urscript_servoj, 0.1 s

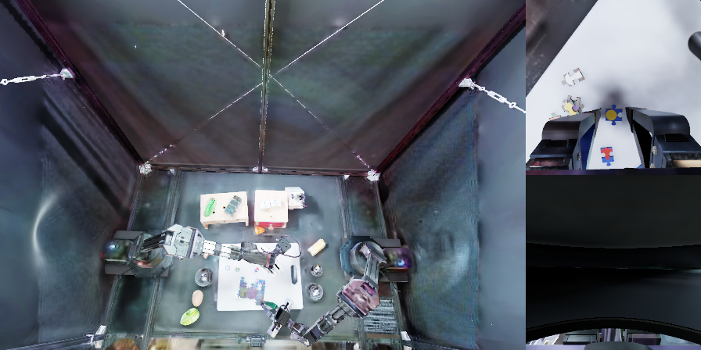R joints 47 40 16 -86 69 143, -189 -23 20, 53 78 -34, -83 56 -1, 0. L joints -5 36 -10 7 59 -51, -25 -41 22, 10 -10 -99, -75 -67 -1, 26. Camera -205 19 1252, 44 -2 -90, 2 -100 4
servoj([0.8235, 0.6954, 0.2747, -1.4923, 1.2069, 2.4953]) # right
rq_move(255) # right
servoj([-0.0808, 0.6223, -0.1783, 0.1295, 1.0332, -0.8912]) # left
rq_move(150) # left

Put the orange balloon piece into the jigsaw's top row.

servoj([0.8237, 0.6987, 0.2771, -1.4832, 1.2013, 2.4951]) # right
rq_move(128) # left
